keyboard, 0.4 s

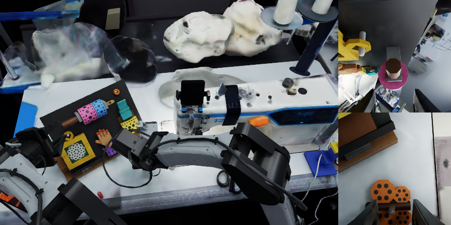R -62 786 399, -7 86 51, 99 1 11, 35. L -295 624 382, 28 44 85, -34 -79 52, 36. Camera 820, 0 81 58, 100 0 0

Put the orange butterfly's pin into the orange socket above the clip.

R> d1 r1 x1 L> x1
